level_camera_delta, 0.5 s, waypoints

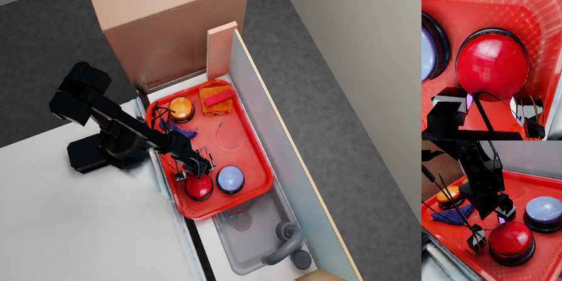R -49 796 135, -2 100 2, -91 -1 -41, 46. Camera 831, 0 96 27, 100 0 0

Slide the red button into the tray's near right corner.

R498464493499493499507
